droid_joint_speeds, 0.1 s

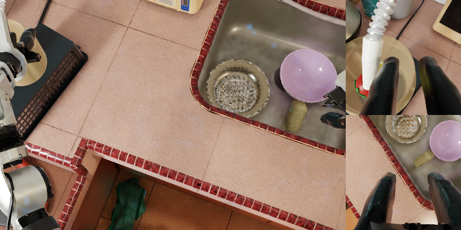R joints -104 -77 111 43 66 32 69, 341 -297 174, 39 30 -87, 59 -81 -1, 32. L joints -85 48 -17 64 -40 54 -13, 471 302 208, 83 4 -55, 13 -98 12, 20. Camera 76 5 922, 32 1 -95, 2 -100 0

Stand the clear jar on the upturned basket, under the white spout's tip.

[0.00, 0.00, 0.00, 0.00, 0.00, 0.00, 0.00, 0.56, 0.90, 0.12, 1.07, -1.93, -0.99, 1.13, 1.53, 0.71]
